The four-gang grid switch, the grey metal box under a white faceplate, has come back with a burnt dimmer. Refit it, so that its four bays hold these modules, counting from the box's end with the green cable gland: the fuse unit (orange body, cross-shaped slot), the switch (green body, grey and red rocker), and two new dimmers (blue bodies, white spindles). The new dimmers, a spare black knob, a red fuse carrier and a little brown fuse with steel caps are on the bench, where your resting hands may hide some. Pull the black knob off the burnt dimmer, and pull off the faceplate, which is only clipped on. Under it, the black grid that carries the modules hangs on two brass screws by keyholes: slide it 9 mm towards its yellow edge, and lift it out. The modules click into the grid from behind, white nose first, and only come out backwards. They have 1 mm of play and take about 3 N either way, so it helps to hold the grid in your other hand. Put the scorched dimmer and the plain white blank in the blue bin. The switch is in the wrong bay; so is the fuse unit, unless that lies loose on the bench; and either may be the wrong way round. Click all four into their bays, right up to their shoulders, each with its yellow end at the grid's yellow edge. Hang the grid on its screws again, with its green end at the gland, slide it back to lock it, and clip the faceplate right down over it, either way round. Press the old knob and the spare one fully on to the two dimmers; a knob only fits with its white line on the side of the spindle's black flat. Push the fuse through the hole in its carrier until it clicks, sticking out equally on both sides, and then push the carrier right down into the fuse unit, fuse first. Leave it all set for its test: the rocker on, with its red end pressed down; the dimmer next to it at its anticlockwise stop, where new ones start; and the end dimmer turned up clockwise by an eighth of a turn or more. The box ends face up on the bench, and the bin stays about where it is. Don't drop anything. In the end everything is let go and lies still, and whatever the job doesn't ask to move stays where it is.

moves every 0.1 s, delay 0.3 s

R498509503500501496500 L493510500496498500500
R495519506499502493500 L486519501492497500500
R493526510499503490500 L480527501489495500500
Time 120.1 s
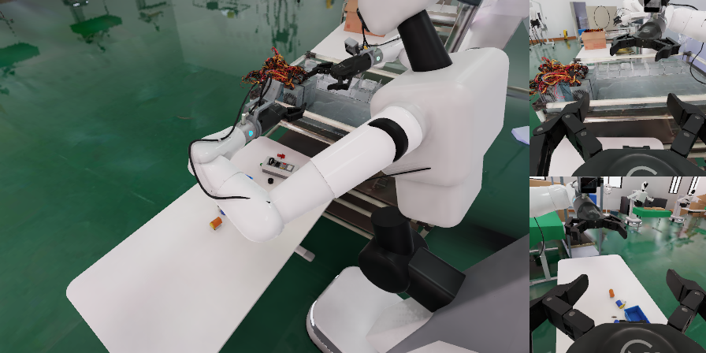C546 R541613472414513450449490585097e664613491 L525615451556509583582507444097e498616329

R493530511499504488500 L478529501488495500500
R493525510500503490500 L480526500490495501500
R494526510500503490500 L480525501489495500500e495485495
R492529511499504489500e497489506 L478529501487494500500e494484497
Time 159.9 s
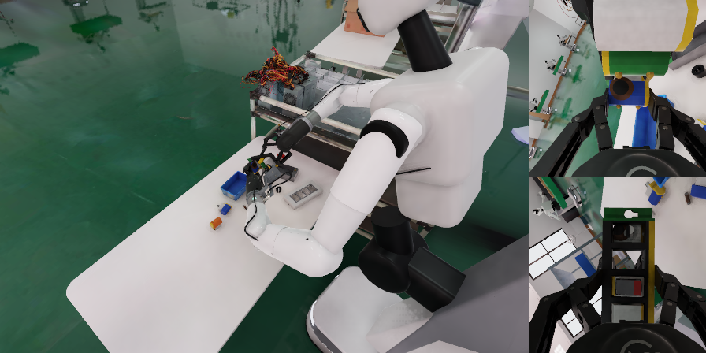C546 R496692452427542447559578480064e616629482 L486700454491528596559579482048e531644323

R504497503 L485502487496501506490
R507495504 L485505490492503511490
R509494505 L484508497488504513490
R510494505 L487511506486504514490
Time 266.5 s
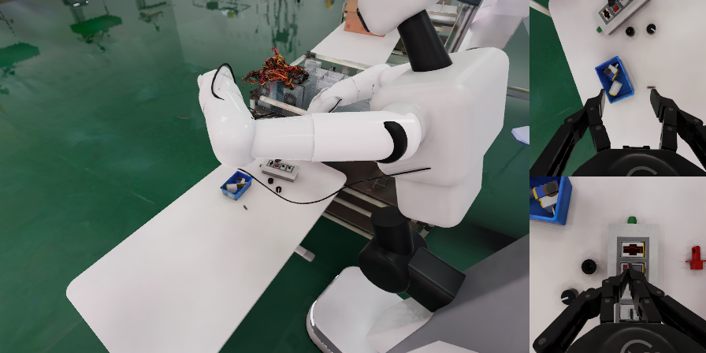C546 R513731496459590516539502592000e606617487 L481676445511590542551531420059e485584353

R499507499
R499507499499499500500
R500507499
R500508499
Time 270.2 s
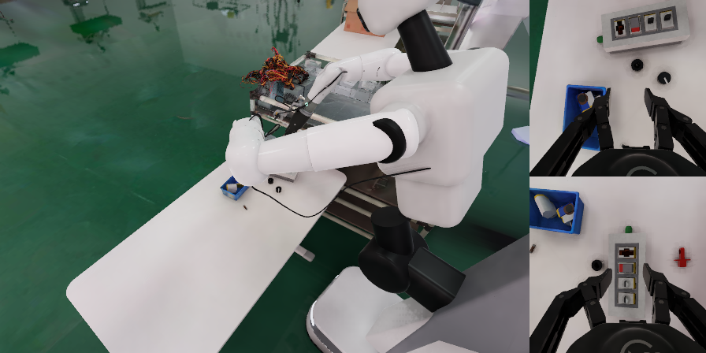C546 R515712502456590503540516590043e613605496 L498715468510585551588516456044e491609364

R502487508497501501500 L509524515501492495500
R502485512498502501500 L513526512501492495500
R501488509498501501500 L510520511501493496500
R500493506 L506511507501497498500
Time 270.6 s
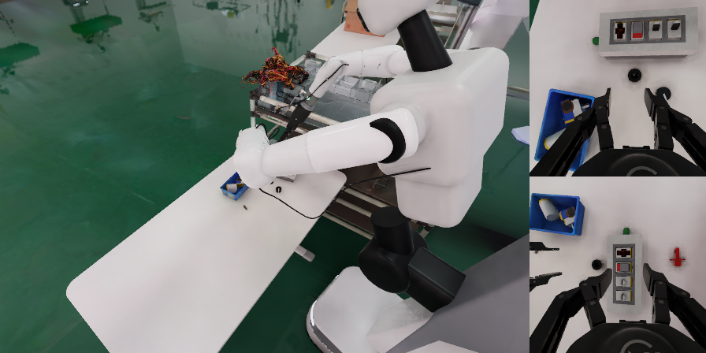C546 R516708505456590500540519590043e614603497 L501724472510585552593511465044e495615368

R500493505 L504509505500497498500
R500492504499501500500 L504510506500496497500
R500491505 L506510506501497497500
R499492505 L505509505501497497500
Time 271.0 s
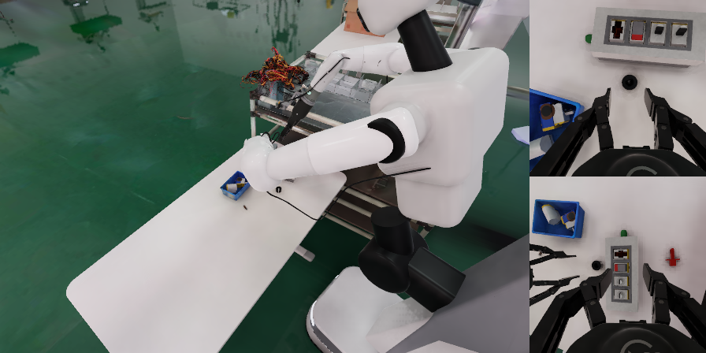C546 R517705507456590499541522589043e615601498 L504731475509584554596506473044e499621371

R499493503499500501500 L504507504500497498500
R500494504 L505506504500497498500
R500494504 L504507504
R499494504 L503508503500498498500
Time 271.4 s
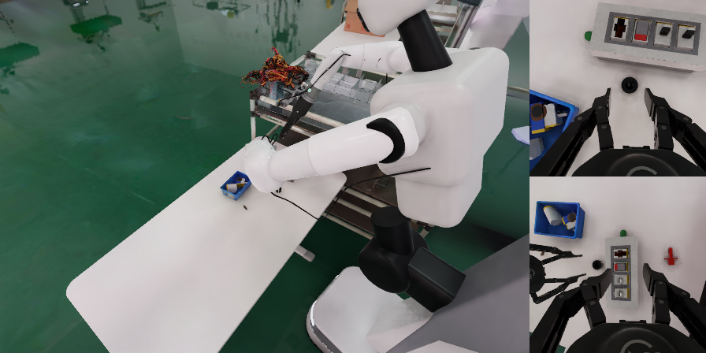C546 R517703508456590498541523588043e615600498 L505735477510583555597503478044e501623372

R499495503499500501500 L504504504501498498500
R499496503 L503502502
R500498503 L503501501
R499498501 L502500501
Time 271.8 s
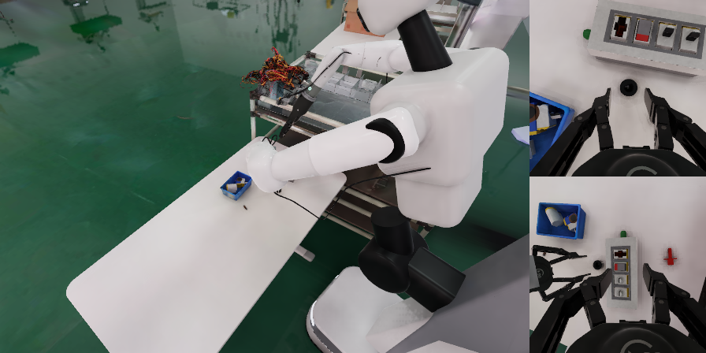C546 R517701509455589497541524588043e615599498 L505737478510583555598502480044e502625373

R499498501
R499498501
R499498501
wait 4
L500508503
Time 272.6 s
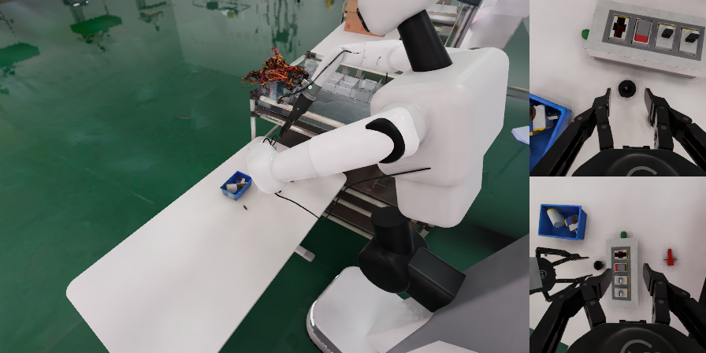C546 R517701509455589496541524588043e616599498 L506738478510583556598501481044e503626374

L501514504
L503516503
L501510502
L500507502
L500507502
L501508502
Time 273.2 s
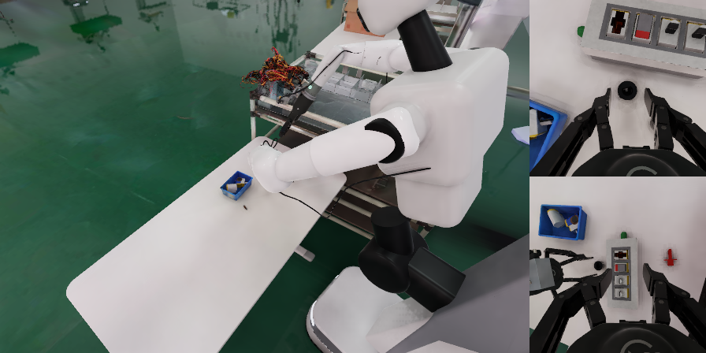C546 R517701509455589496541524588043e616599498 L507743479510583556598501480044e506628376

L501507501
L500507501
L500507501
L501505501
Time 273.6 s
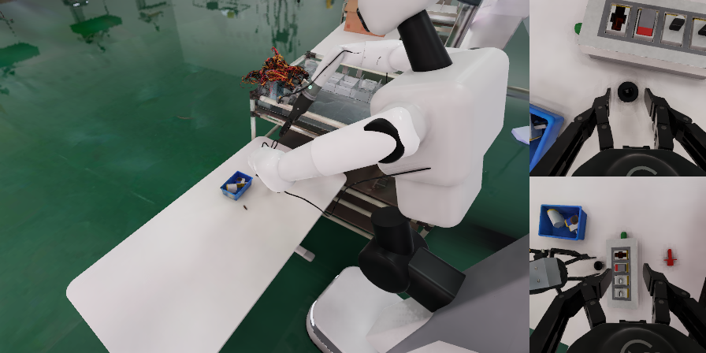C546 R517701509455589496541524588043e616599498 L507745480510583556598502480044e508630378

L501503501499499499469
L500501500499500500469
L500499500500500500480
L498499500500500500486
